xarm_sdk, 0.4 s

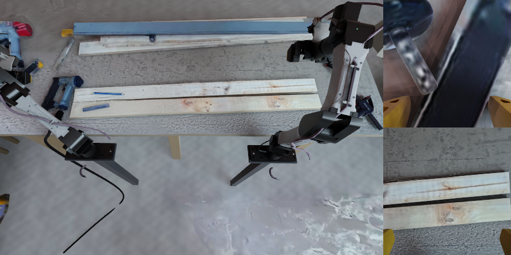R 282 -451 312, 48 -1 -88, -2 -100 0, 94. L 379 818 13, 51 -5 -86, -11 -99 0, 69. Camera -266 -26 924, 39 -2 -92, 1 -100 2
right.set_servo_cartesian([282.1, -450.7, 311.5, 179.9, -28.6, -0.8])
right.set_gripper_position(850)
left.set_servo_cartesian([378.5, 817.8, 13.1, -179.9, -30.6, -6.2])
left.set_gripper_position(621)

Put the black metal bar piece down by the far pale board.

right.set_servo_cartesian([282.1, -450.6, 311.7, 179.9, -28.6, -0.8])
left.set_servo_cartesian([357.0, 795.3, 15.0, -180.1, -29.4, -6.3])
left.set_gripper_position(461)
